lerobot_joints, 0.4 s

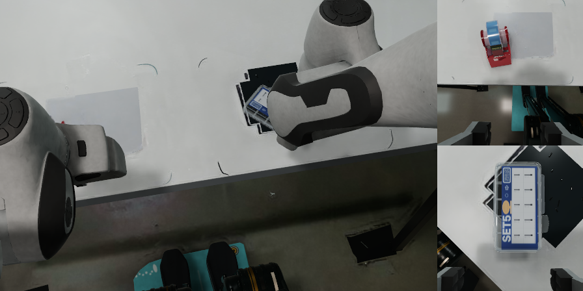R joints 5 34 1 -115 -1 150 9, 599 -187 75, 1 1 -100, 68 -73 0, 78. L joints 0 5 -2 -146 2 163 42, 498 237 180, 21 0 -98, 1 -100 0, 41. Camera 122 71 905, 48 -9 -87, -18 -98 0
{"right_j1.pos": 4.8, "right_j2.pos": 33.9, "right_j3.pos": 1.3, "right_j4.pos": -115.3, "right_j5.pos": -1.1, "right_j6.pos": 149.6, "right_j7.pos": 8.6, "right_grip.pos": 100, "left_j1.pos": -0.1, "left_j2.pos": 4.9, "left_j3.pos": -1.6, "left_j4.pos": -145.9, "left_j5.pos": 1.8, "left_j6.pos": 162.6, "left_j7.pos": 41.5, "left_grip.pos": 53}

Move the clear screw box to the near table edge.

{"right_j1.pos": 4.5, "right_j2.pos": 34.9, "right_j3.pos": 1.5, "right_j4.pos": -114.3, "right_j5.pos": -2.0, "right_j6.pos": 148.9, "right_j7.pos": 8.2, "right_grip.pos": 100, "left_j1.pos": 0.0, "left_j2.pos": 4.5, "left_j3.pos": -1.6, "left_j4.pos": -146.2, "left_j5.pos": 1.8, "left_j6.pos": 162.4, "left_j7.pos": 41.6, "left_grip.pos": 54}
